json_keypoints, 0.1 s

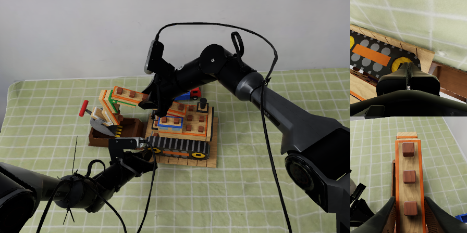R 397 104 196, 9 76 -64, 99 -12 0, 31. L 315 115 42, 68 -44 -59, 22 89 -41, 0. Camera 13 -3 711, 54 5 -84, 1 -100 -5
{"right": {"points": [385.9, 12.4, 273.4, 371.2, 106.7, 196.3, 422.1, 100.7, 196.2]}, "left": {"points": [233.2, 167.2, 112.1, 317.3, 123.8, 37.7, 313.0, 106.0, 45.9]}}

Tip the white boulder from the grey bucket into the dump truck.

{"right": {"points": [386.3, 14.1, 274.8, 371.5, 107.9, 197.8, 418.3, 102.8, 197.0]}, "left": {"points": [235.4, 166.0, 110.7, 318.6, 121.2, 36.0, 313.9, 103.5, 44.1]}}
